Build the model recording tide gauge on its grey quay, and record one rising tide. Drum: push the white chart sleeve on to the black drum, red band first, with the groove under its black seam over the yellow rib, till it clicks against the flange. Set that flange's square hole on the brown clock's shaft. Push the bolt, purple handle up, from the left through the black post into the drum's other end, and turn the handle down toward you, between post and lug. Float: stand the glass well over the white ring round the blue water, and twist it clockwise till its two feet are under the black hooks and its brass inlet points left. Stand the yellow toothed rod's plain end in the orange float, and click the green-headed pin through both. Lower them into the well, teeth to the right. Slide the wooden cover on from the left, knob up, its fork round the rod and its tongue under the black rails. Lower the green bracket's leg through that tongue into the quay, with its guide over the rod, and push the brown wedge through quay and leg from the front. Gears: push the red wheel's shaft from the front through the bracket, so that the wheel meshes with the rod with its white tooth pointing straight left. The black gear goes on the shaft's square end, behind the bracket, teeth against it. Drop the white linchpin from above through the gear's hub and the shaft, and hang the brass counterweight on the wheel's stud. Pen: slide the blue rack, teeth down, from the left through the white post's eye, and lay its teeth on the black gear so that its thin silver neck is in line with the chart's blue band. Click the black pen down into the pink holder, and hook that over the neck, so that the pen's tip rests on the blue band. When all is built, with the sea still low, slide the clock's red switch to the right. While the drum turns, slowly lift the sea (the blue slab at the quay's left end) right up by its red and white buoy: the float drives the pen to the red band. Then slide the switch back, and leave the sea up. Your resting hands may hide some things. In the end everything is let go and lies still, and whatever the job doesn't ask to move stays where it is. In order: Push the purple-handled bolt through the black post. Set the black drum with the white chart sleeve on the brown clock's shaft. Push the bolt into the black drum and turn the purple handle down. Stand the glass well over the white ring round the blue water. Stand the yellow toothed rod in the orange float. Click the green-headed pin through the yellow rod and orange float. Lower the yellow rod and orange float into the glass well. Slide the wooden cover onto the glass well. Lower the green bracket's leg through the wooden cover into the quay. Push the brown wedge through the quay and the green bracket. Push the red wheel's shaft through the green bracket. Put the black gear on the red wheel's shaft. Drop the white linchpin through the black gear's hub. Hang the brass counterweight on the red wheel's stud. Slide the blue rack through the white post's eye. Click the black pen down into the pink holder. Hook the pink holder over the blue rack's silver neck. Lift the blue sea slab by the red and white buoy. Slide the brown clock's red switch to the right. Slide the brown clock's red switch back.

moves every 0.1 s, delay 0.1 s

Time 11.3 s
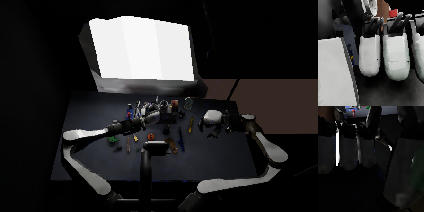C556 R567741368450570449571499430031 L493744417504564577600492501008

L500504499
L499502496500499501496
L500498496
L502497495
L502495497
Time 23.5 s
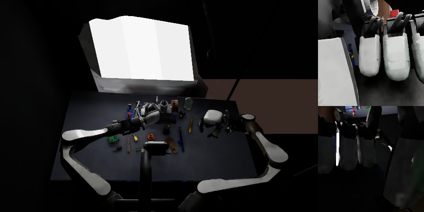C556 R567741368450570449571499430031 L492744417503565576600493502008

L496504503
L495503500
L495499500
L498497501
L499497501
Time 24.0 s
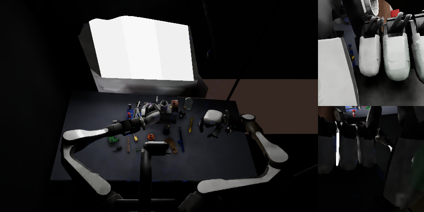C556 R567741368450570449571499430031 L493744417503564577600493502008

L500498504
L500500505
L500502505
L499505504
L497504502
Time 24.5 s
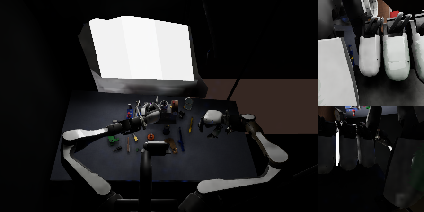C556 R567741368450570449571499430031 L493744418503564576600493502008

L500500500500500500496
L500500500
hold
L498500501
L499500501
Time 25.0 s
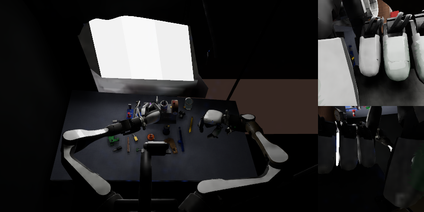C556 R567741368450570449571499430031 L493744418503564577600493502008

L496501500
L494501498
L494501498
L499501499
L503500501
L504500501
L503500501
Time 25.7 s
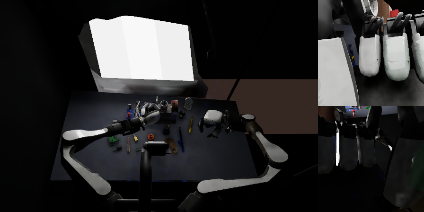C556 R567741368450570449571499430031 L492744418503564577600493501008

L503500501
L504500501
L504501501
L505500500
L507500500
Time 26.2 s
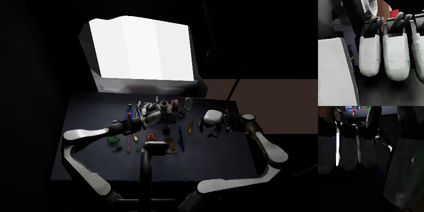C556 R567741368450570449571499430031 L494744418503564577600493502008

L508500500
L509500500
L506500500
L500500500
hold
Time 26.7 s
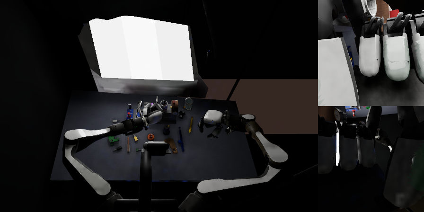C556 R567741368450570449571499430031 L495744418502564577600494502008

hold
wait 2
L498501499
L495501498
L494501497
L496501496
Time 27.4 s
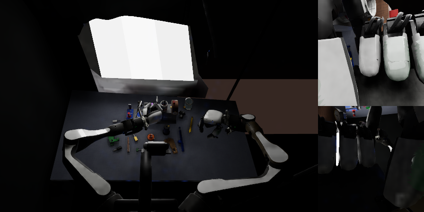C556 R567741368450570449571499430031 L495744418503564577600493502008

L497501497
L497501498
L497501499
L497501499
L497500499
L497501499
L497501500
L497501500
L499499500
L501498500
L501500501
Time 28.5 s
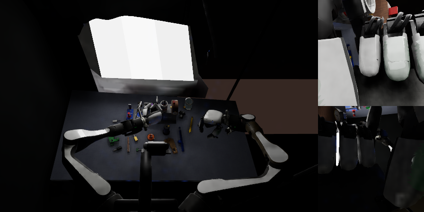C556 R567741368450570449571499430031 L495744417504564577600493501008

L500502502500500499496
L500500500500500500496
L500500500
hold
hold
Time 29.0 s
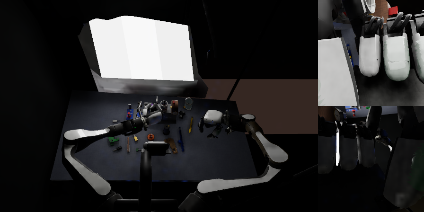C556 R567741368450570449571499430031 L495744417504564577600493501008

L499500499499500499496
L497499498
L500500500
L500500500
L500500501
hold
L497499501
L495499501
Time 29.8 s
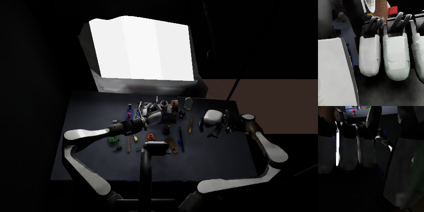C556 R567741368450570449571499430031 L495744417504564577600492501008

L494499501
L492498502
L489497502
L489496502
L490497503
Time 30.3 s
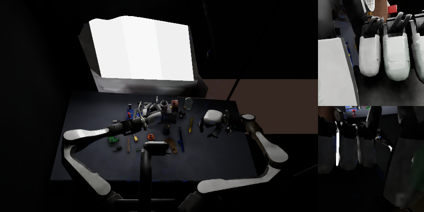C556 R567741368450570449571499430031 L495744416506565576600491499008

L490497504
L490498504
L490498504
L490498505
L490497505
L490497504
L490498504
L490498505
L488496506502497502496
L486495508502497502496
L484494509502497502496
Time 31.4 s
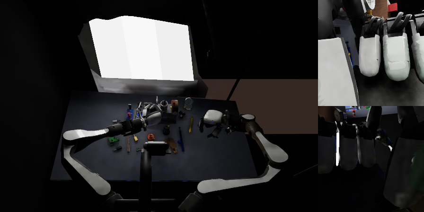C556 R567741368450570449571499430031 L495744416506565576600492499008

L483494510502496502496
L486496510502497501496
L500500500500500500496
L500500500
hold
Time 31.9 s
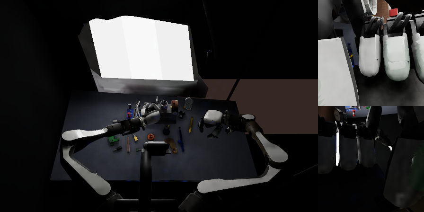C556 R567741368450570449571499430031 L493744417504565576600492501008

L499499502
L499499502
L497500499501498500496
L496500497
L500501498501499500496
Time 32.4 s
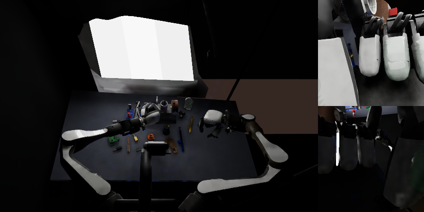C556 R567741368450570449571499430031 L492743416504564577600492501008

L504499500
L505500500
L504500501
L503499501
L505499501
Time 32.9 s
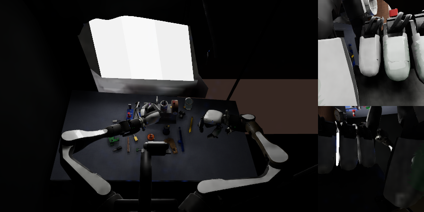C556 R567741368450570449571499430031 L492743416503563577600493502008

L505499501
L506499501
L506499501
L508499501
L510499500
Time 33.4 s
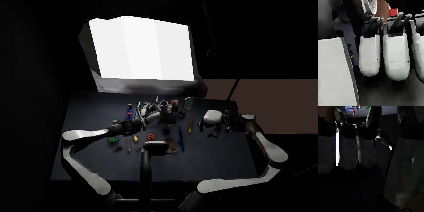C556 R567741368450570449571499430031 L493744416502564577600493503008

L500500500
L500500500500500500496
hold
hold
hold
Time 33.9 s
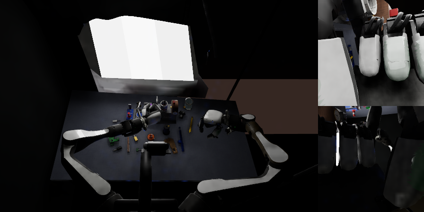C556 R567741368450570449571499430031 L494744417502563577600493503008

L498500501
L495501501499501500496
L492501501
L491501501
L494501500
L496501500
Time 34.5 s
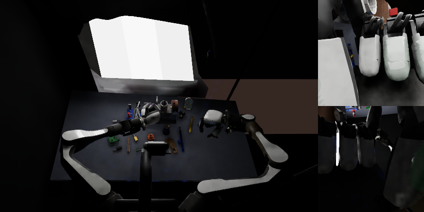C556 R567741368450570449571499430031 L493743417504564577600493501008

L498501500
hold
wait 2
L502501499500501499496
L505502499
L505503500
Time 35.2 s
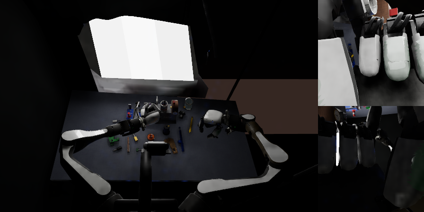C556 R567741368450570449571499430031 L492744416504564577600492501008

L504504502499500499496
L501502500
L500501497
L500498497
L502495498
